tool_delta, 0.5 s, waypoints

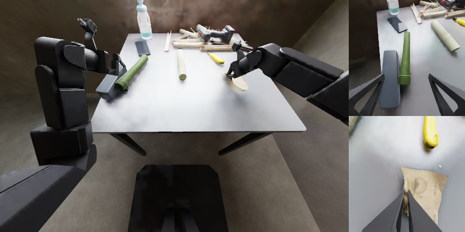R 282 358 456, -21 86 46, 90 -1 43, 8. L -247 259 386, 19 67 72, 97 0 -25, 99. Base. Camera 396, 0 86 50, 100 0 0

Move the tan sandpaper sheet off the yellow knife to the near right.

R489491513501497500492 L500500500500499499500 B500500500
